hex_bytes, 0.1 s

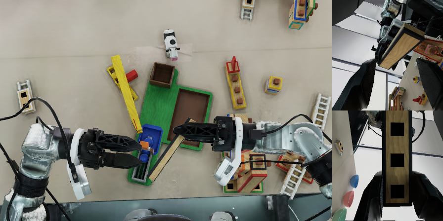R 24 634 165, -100 0 7, -1 -99 -13, 31. L -54 634 119, 99 -2 -14, -3 95 -32, 51. Camera 928, 0 95 31, 100 0 0

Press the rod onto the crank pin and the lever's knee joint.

7F37FC7FE805801884FFF8077E58137DF7E38A55F7
